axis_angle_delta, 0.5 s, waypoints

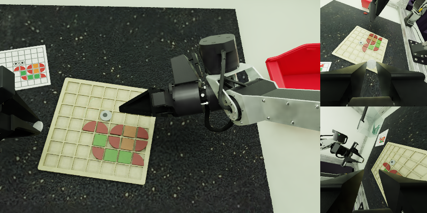R 286 -12 119, 3 92 -40, 37 -38 -85, 38. L 262 160 101, -3 -63 -78, -97 -17 17, 23. Camera 9 3 691, 44 -11 -89, -5 -99 10

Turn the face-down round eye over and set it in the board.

right position: -1.4 -1.7 1.3; rotation: 0.75 0.64 -0.17 18.6; gripper: 3.8
left position: 0.5 -8.2 3.7; rotation: -0.96 -0.25 -0.15 29.7; gripper: 1.6
